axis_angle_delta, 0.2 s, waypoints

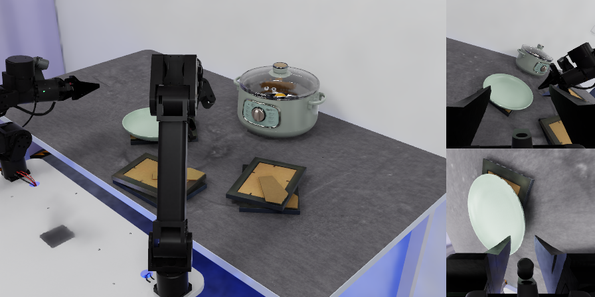R 357 82 85, 18 53 -83, -27 -79 -56, 34. L 221 256 190, 95 -27 -13, -21 -90 38, 88. Camera -496 -897 772, 63 59 -50, 68 -73 1

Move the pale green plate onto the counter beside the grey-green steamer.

right position: 0.5 1.0 -1.7; rotation: -0.72 -0.61 -0.33 0.2; gripper: 3.4
